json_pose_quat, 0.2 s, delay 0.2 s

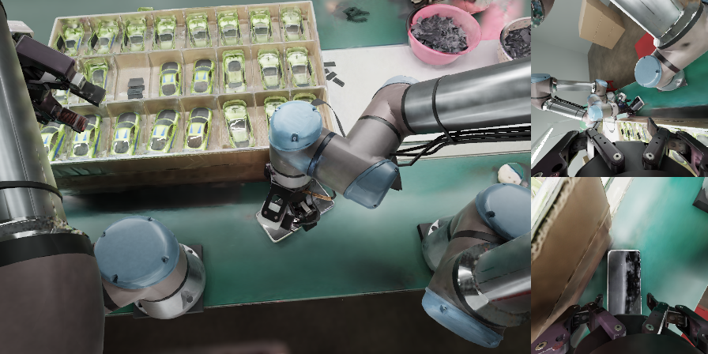R 120 43 41, 0 0 -100, -89 -46 0, 87. L 143 320 378, -23 -75 -62, 18 59 -79, 87. Camera -196 112 788, 47 -3 -88, -9 -100 -1
{"right": {"position": [0.120, 0.043, 0.041], "rotation": [0.000, 0.856, -0.518, 0.000], "gripper": 0.087}, "left": {"position": [0.143, 0.320, 0.378], "rotation": [0.064, -0.131, -0.889, 0.433], "gripper": 0.087}}

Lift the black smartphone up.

{"right": {"position": [0.120, 0.042, 0.033], "rotation": [0.001, 0.855, -0.518, 0.000], "gripper": 0.088}, "left": {"rotation": [0.064, -0.131, -0.889, 0.434]}}
